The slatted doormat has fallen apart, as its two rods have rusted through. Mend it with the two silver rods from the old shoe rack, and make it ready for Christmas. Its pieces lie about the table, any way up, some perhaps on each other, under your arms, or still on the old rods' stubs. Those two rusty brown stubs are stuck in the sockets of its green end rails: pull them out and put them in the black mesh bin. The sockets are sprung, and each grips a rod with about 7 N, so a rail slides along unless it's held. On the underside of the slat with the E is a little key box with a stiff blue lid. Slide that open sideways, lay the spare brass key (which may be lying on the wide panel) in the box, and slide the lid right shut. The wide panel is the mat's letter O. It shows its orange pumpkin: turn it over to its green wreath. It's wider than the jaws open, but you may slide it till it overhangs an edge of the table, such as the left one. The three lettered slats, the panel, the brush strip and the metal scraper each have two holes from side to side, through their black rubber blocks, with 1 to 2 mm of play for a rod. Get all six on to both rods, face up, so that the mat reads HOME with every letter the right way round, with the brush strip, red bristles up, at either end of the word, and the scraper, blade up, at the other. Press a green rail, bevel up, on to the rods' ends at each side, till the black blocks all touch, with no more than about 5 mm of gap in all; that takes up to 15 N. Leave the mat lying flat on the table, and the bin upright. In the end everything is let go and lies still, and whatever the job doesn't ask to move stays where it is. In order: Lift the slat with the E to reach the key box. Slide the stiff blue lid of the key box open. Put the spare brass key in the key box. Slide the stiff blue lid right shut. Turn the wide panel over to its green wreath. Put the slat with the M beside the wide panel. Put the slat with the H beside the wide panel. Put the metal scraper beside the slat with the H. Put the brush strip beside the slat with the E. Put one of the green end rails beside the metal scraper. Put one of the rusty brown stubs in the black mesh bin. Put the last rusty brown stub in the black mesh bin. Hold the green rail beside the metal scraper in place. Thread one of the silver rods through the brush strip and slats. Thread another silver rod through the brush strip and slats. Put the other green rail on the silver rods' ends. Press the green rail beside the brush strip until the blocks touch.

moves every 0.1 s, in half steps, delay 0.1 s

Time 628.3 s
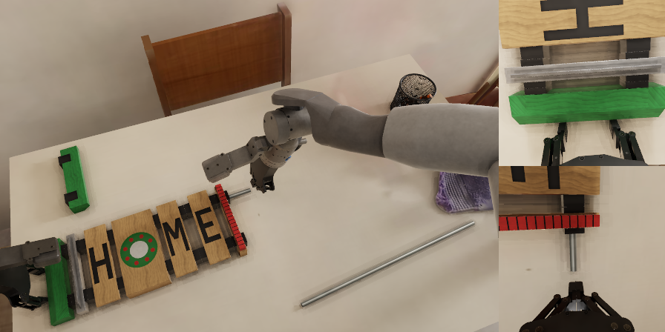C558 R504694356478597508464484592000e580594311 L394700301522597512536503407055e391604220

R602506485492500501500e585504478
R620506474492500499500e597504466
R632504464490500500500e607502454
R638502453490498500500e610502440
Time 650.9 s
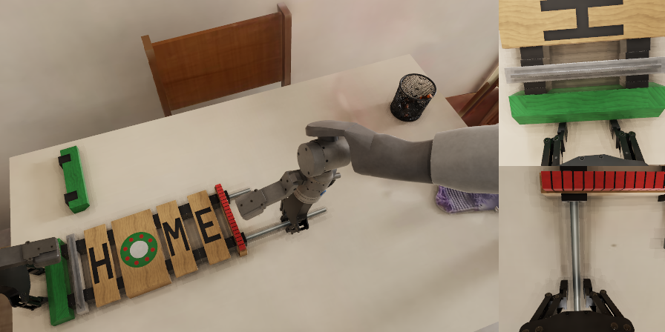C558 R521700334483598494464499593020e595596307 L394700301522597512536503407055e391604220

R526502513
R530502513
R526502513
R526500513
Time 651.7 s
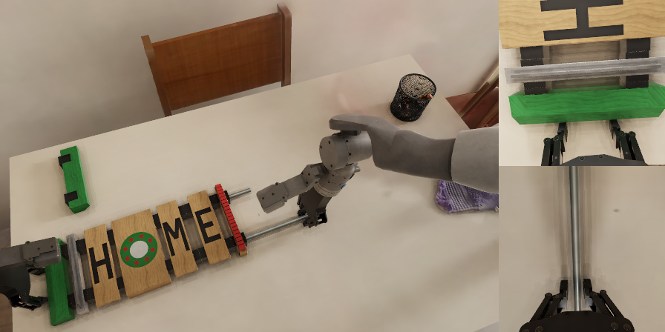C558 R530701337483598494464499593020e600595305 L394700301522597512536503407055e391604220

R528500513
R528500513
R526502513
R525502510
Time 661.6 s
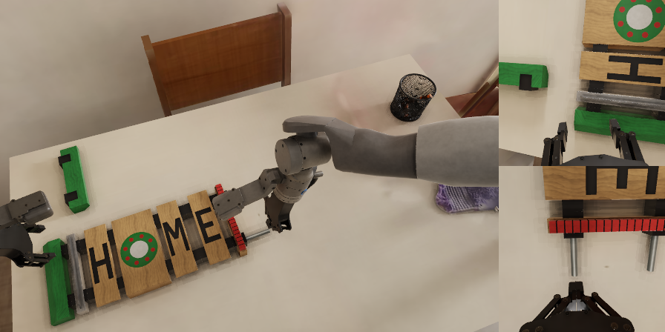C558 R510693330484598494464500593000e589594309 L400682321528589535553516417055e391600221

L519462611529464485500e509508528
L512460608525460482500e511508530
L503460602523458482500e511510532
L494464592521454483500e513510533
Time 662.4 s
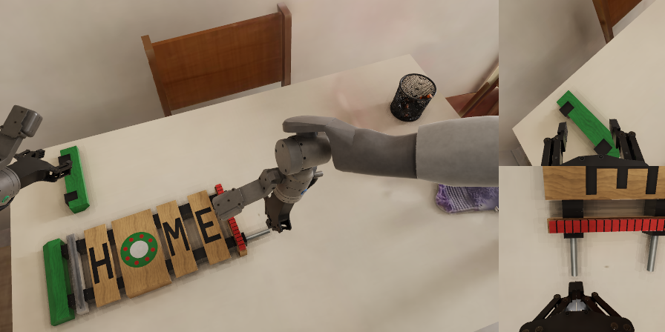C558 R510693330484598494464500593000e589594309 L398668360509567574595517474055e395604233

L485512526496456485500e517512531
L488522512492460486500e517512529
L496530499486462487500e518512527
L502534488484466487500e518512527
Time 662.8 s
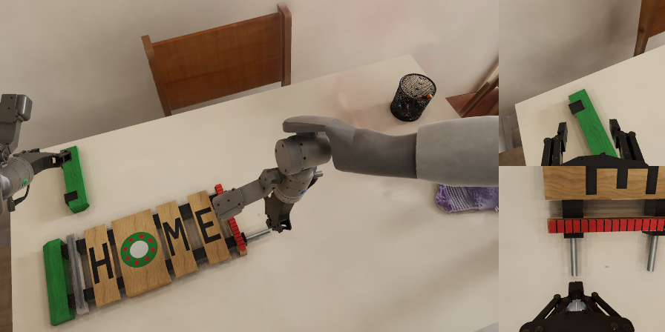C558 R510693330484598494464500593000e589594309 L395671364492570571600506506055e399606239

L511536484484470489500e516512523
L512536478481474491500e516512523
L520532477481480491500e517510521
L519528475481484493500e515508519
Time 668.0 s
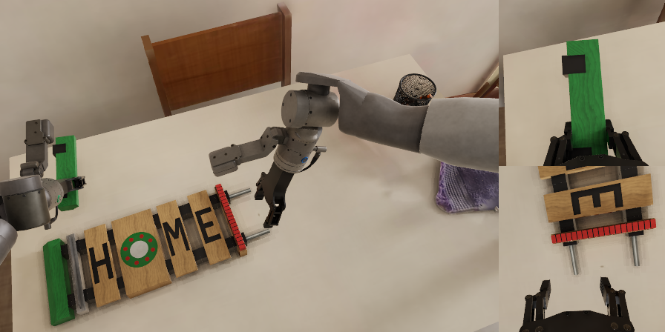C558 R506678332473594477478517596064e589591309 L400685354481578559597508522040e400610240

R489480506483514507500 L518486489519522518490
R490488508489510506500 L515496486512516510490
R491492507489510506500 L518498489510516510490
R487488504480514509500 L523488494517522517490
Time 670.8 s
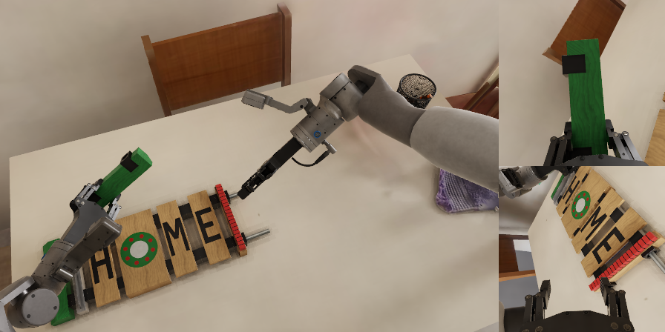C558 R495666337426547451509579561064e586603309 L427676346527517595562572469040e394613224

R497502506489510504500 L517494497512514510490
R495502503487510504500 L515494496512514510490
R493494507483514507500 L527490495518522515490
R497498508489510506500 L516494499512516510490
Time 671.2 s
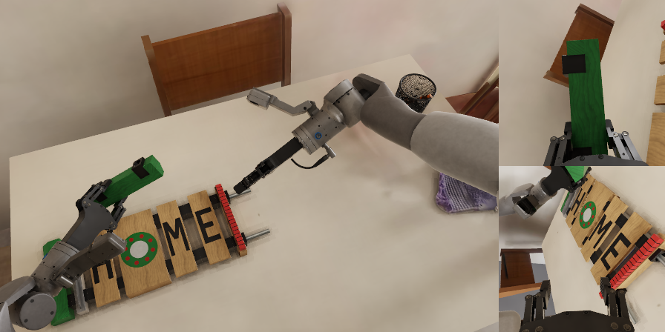C558 R494664338421538453510585551064e586605309 L432675345539510592550581470040e395615225

R497498506487512506500 L514494498512516510490
R491492507481516507500 L525490496518522515490
R496498501487510504500 L519494497513514508490
R496498501489508506500 L516494499513514508490
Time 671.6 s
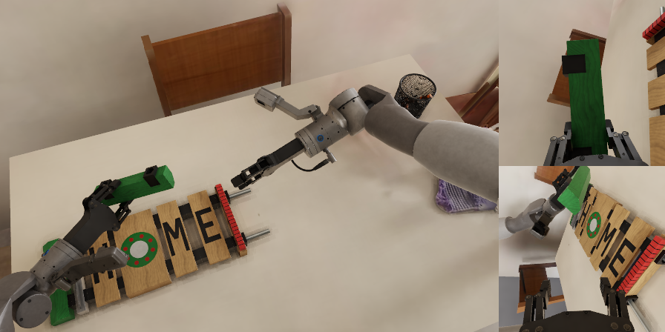C558 R492663339415529457511591541064e588608308 L436674344550505586538588473040e396616228

R493494505483512507500 L525492494518520515490
R495500505487510504500 L518492499512514510490
R495502505491510505500 L518494499509512508490
R493500505487510506500 L527490499512516510490
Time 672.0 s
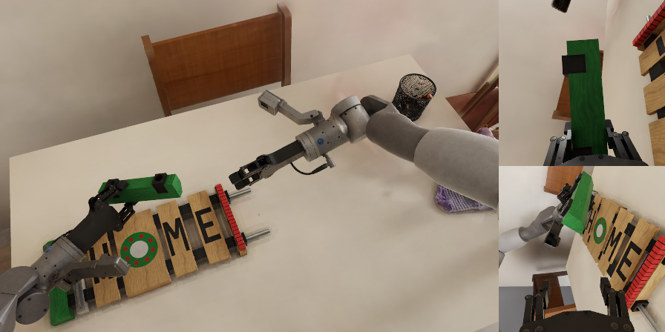C558 R491662340411522460509595531064e589611307 L440674343559503581527593477040e398617231

R496502501485510506500 L529488499514518511490
R495502503491506503500 L518490501509510506490
R498504502493504503500 L518492501508508503490
R493504503493506505500 L526492500509510506490
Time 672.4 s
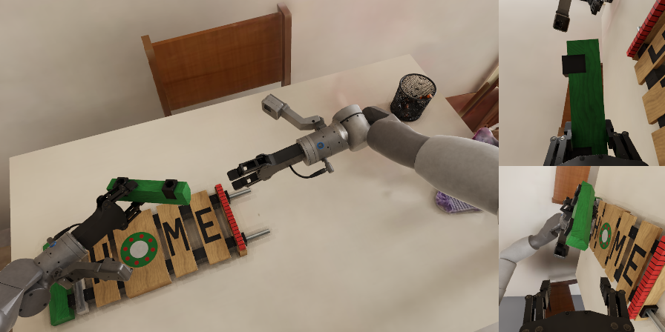C558 R490662340408516464508597523064e590613306 L445673342567501575519596482040e399618234

R493506503491508505500 L530492501509510508490
R493506503491508503500 L530490501509510508490
R494504501491506503500 L530488501509512506490
R496506501491506503500 L530488501509510506490
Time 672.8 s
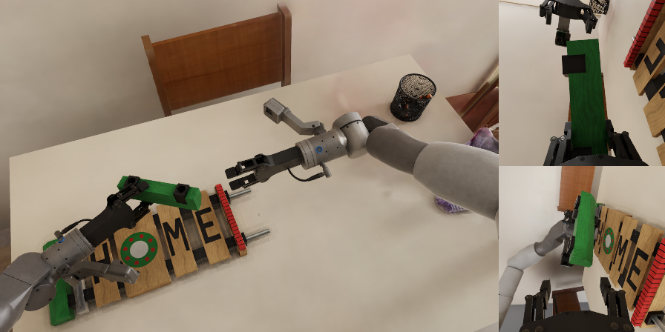C558 R489662341406511468506598517064e590615305 L451672342572501569512598486040e401618236

R495508503493506503500 L530490503508508503490
R494510501493504503500 L530490501506508503490
R493508503493504503500 L530492501506508503490
R495508503493504503500 L528492501506506503490
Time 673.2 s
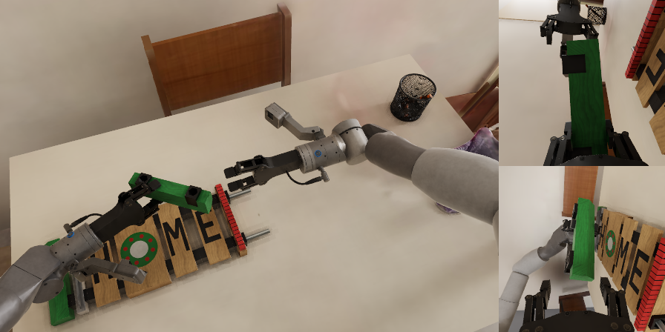C558 R488664342405508471504599512064e590617305 L456671342576500565508599490040e402618239

R495506503496504501500 L526492502506506503490
R496506501496504501500 L524492500506506503490
R496504501 L520492501506506503490
R496506501498502502500 L518492501504506503490
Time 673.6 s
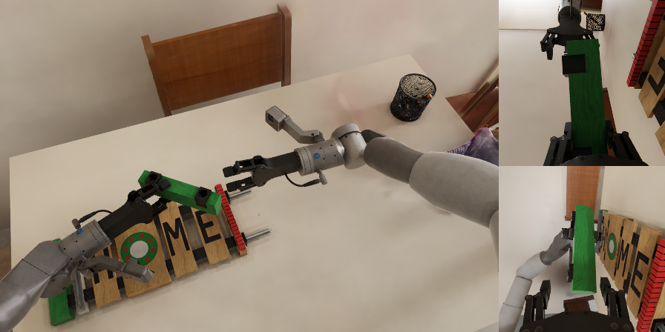C558 R487665342404505473503600508064e589619304 L461670342578501562504600493040e403618241

R496504501 L514492502
R496506501496502501500 L512492500502502500490
R495506503496504501500 L516494499504504501490
R495506503496504501500 L516494499
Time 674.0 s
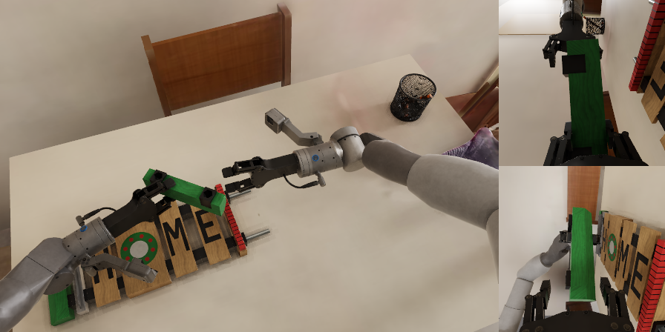C558 R487665342404504474503600507064e589620304 L463670342579501561503600494040e403617242

R498506502 L514494502502502500490
R496506501498502502500 L512494502502504500490
R496506501 L512494500
R496504501498502502500 L510494500504502501490
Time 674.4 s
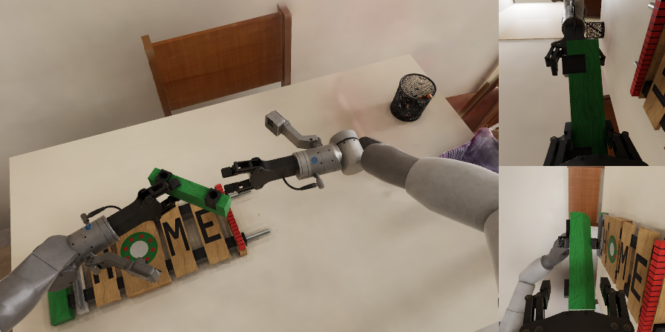C558 R486666343403503476502600504064e588621304 L466670342581501559502600496040e404618243

R497504504496502501500 L510494500504502503490
R497506504496504501500 L514492500
R496506501 L514494500502504500490
R496506499498502502500 L514494500
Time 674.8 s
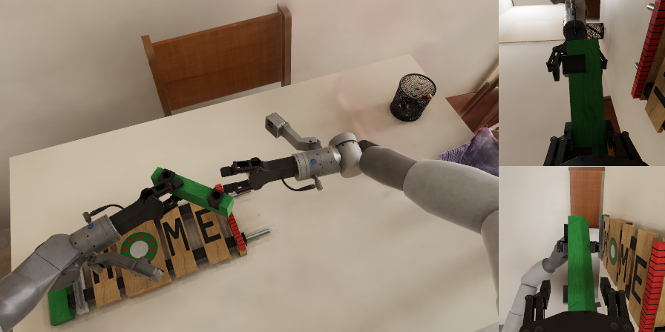C558 R486667343403501478501600502064e587622304 L467669342582501558500600497040e404617243

R496504501 L512494500502504500490
R496504501498502502500 L510494500
R497504504 L510494500504502501490
R498504502 L508494501
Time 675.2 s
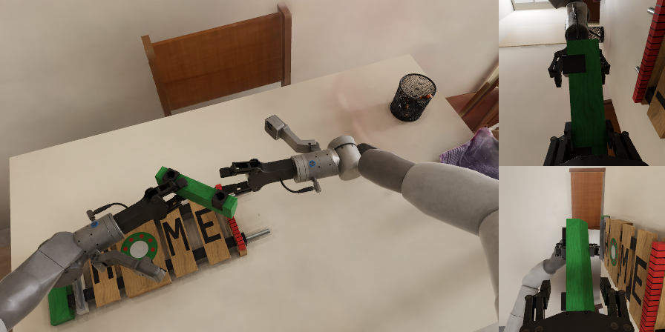C558 R485668343402500479500600500064e587623303 L469669342582502557499600498040e405617244

L506494499
L504496499
L504496501
L504496501
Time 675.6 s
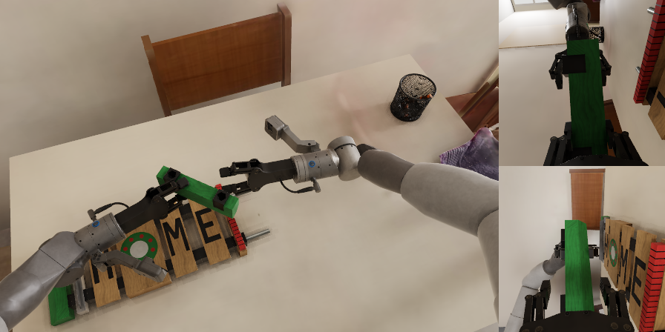C558 R485668344402500479500600500064e587623303 L470669343583501556499600499040e405617244

hold
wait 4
R493502495498502500500
R485504491
R484502485
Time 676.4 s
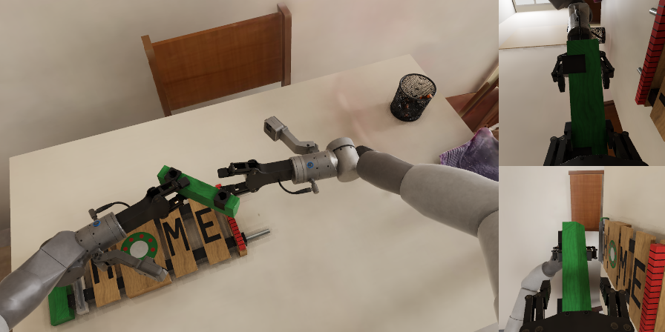C558 R484669343402500480500600500064e587623303 L470669343583501556500600499040e405617244

R484500487
R484498487
R486498489
R488498490
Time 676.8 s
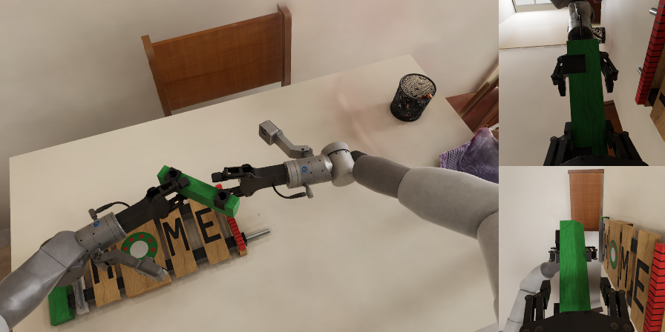C558 R481669341402500480500600500064e587624303 L470669343583501556500600499040e405617244

R490498490
R489498492
R489498492
R489498492
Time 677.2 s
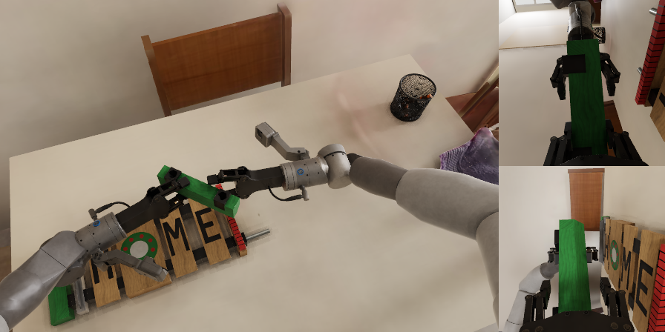C558 R479669340402500480500600500064e587624303 L470669343583501556500600499040e405617244

R491498492
R495498495
R493498495
R491498494
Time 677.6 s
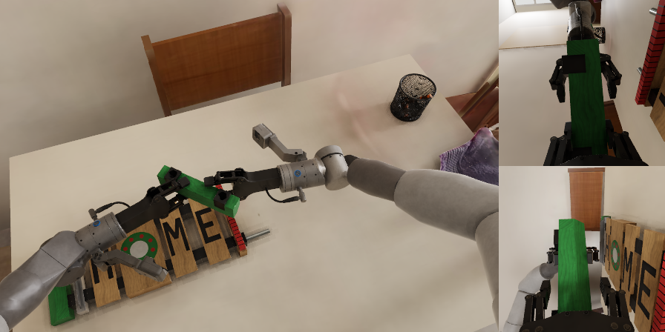C558 R478669339402500480500600500064e586624303 L470669343583501556500600499040e405617244

R491498492
R491498492
R491498492
R491498492
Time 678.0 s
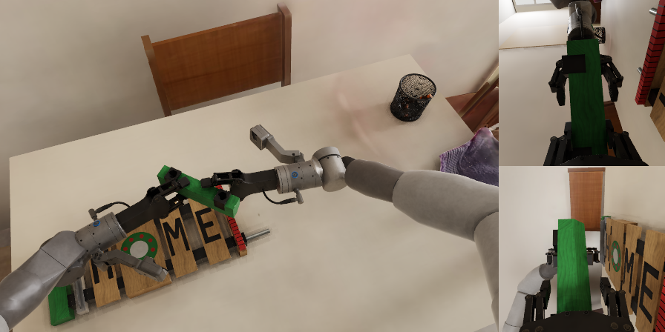C558 R476669338402500480500600500064e586624303 L470669343583501556500600499040e405617244

R491498492
R493498495
R497498495
hold
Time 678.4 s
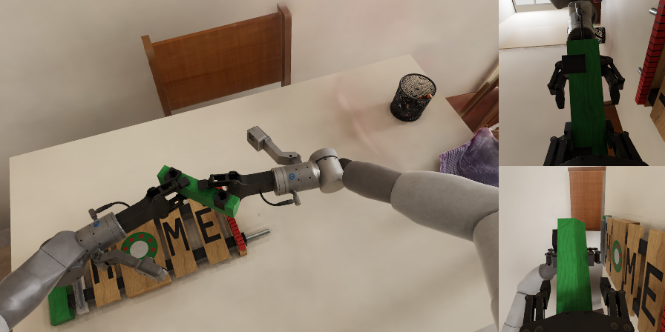C558 R475669337402500480500600500064e586625303 L470669343583501556500600499040e405617244

hold
hold
R500498500500500502460
R500498500500500502460
R500500500500500500460
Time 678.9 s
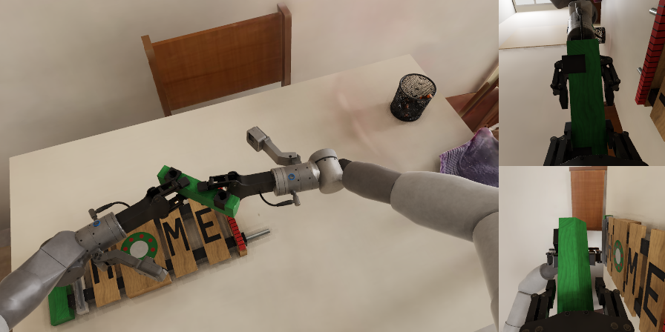C558 R475669337402499480499600499046e586625303 L470669343583501556500600499040e405617244

R500500500500500500462
R500500500500500500462
R500500500500500500462
hold
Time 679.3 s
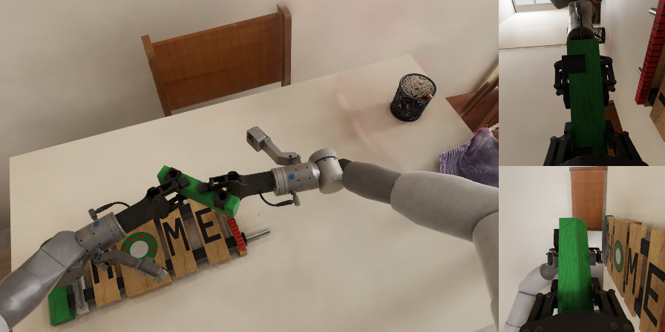C558 R475669337402499480499600499040e586625303 L470669343583501556499600499040e405617244

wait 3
L500500500500500500520
L500500500500500500520
L500500500500500500517
hold
hold
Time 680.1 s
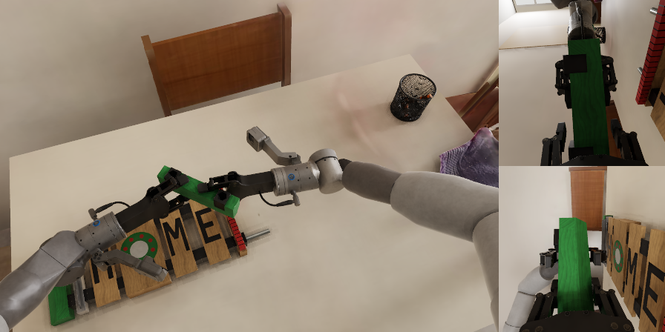C558 R475669337402499480500600499040e586625303 L470668343583501556500600499058e405617244

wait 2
L492500490
L483500483
L475502478
L477502478
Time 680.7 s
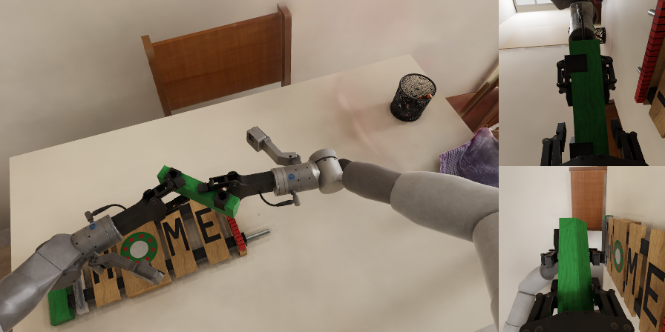C558 R475669337402499480500600499040e586625303 L468668341583500556500600500058e404617243

L486500485
L486500485498500500500
L481500480496498499500
L475502478
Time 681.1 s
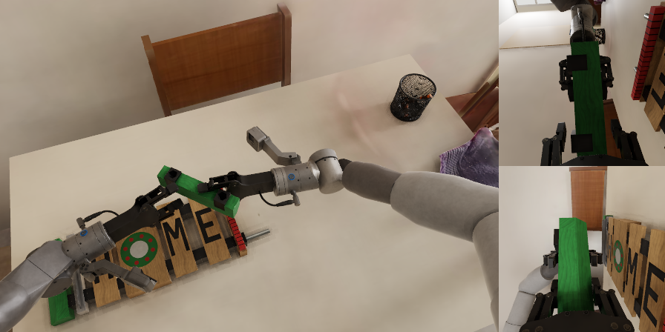C558 R475669337402499480499600499040e586625303 L465668337583501556500600499058e402616240

L477502480496498499500
L477502480496498499500
L481500482496498499500
R510506502510504492490 L484500485487488494500
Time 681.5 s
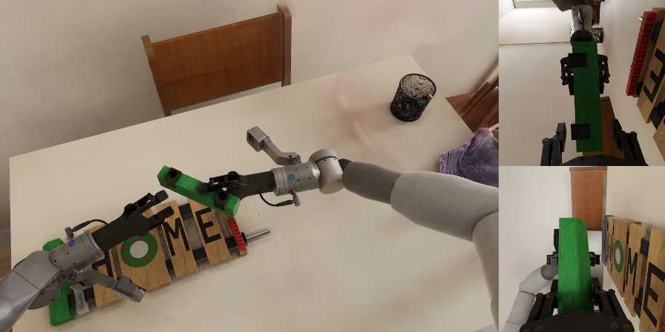C558 R475669337402499480499600499040e587624302 L461668333582502557501600496058e399614235

R522510504518508481490 L484502485478480488500
R528504505520510479490e564480485 L489502482474478487500
R524500504520510481490e560482482 L490500486472478487500
R524500502520512481490 L492498486474480487500
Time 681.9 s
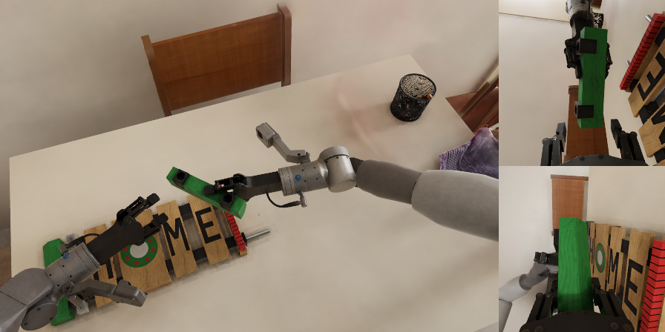C558 R479672338402515487514598511040e595621301 L457668331573506568511597481058e395611228

R524502502520510481490 L492500486474480487500
R524500502520510481490 L492500486474478487500
R524502504520510479490 L493498485474478487500
R524504502520510479490 L493498485474480487500
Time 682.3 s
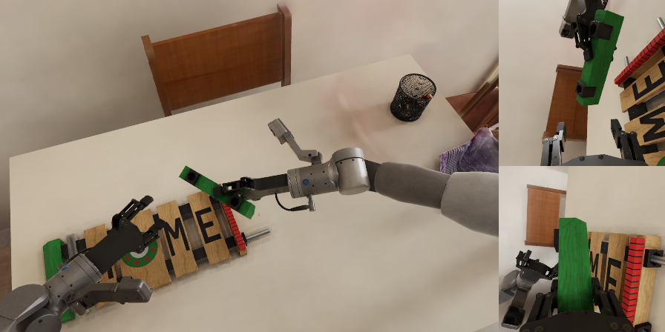C558 R484674340405531499530592524040e605616298 L455668329561514578525590465058e392607221

R524504502520510479490 L492498486474480487500
R525506498518510479490 L492498486474478487500
R522504500520510479490 L492498486474478487500
R522504500520508479490 L492496488474480487500
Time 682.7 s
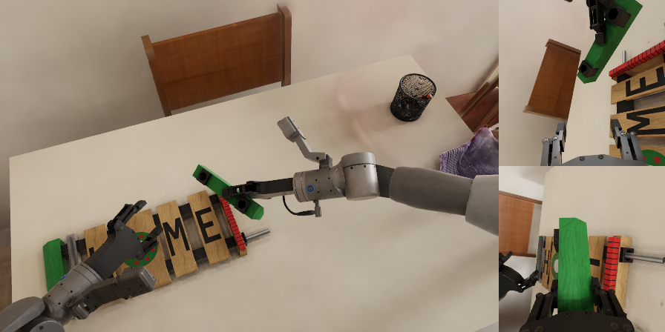C558 R489676341412546512547582533040e611612295 L453669327550525583540578453058e390604214

R524504502520508479490 L492496488476480488500
R524506502520510479490 L492496488476478488500
R524506500520510479490 L494496489474478487500
R522506500520510479490 L494494489474480485500
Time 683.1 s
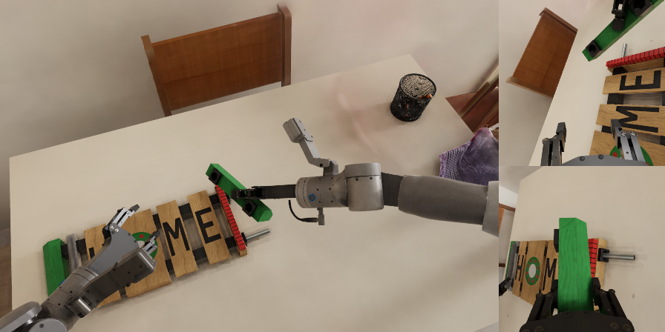C558 R495678342422557526562567540040e614609293 L451669325538537584556563446058e389602210

R524506502520510479490 L494494489476480486500
R522506500520510479490 L492496490476478488500
R524506502520510479490 L492496490474480487500
R522506500518508479490 L492494490476480488500
